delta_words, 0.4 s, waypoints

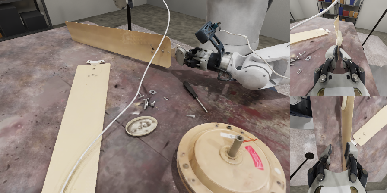R -69 184 759, 23 91 -35, -61 -14 -78, 41. L 114 293 578, -83 5 55, 54 -13 83, 3. Camera 384, 0 65 76, 100 0 0

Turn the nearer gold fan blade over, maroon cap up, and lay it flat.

R left 2 up 1 near 2 tipaway 0 open 1 L right 13 down 4 away 13 tipaway 13 ccw 3 tipright 10 close 3
